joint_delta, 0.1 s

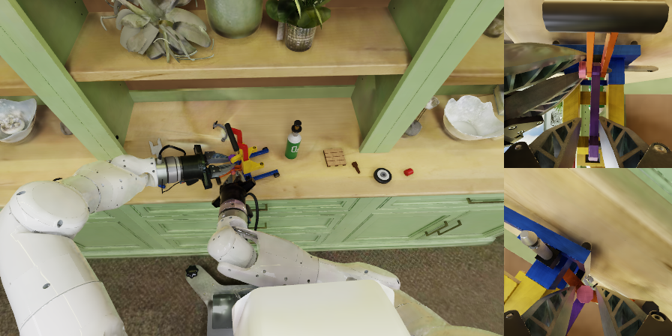R joints -65 -87 19 -88 -142 -43 69, 507 96 43, 91 0 -43, -24 83 -51, 24. L joints -2 -52 62 -63 70 42 54, 521 98 93, 26 -92 -29, 96 28 -1, 16. Camera 85 53 809, 50 -2 -87, -5 -100 0

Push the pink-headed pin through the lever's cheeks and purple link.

R500500500500500500500506 L501500500504499499499506
